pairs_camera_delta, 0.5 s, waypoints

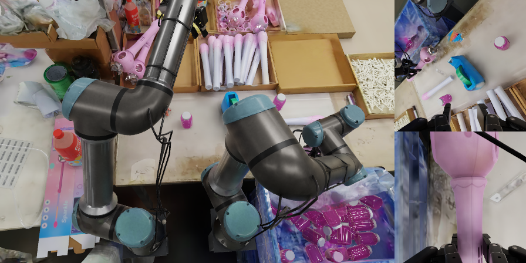R 462 85 1160, -11 44 89, -6 -90 44, 36. L 10 -349 994, 47 63 62, -73 -13 68, 41. Camera 1146, 3 -44 -90

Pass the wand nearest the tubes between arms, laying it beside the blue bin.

R: position x=-1 y=+5 z=+9 rotation rx=-0.2 ry=-0.1 rz=+0.1 grip=-36 | L: position x=+0 y=+0 z=+0 grip=-1
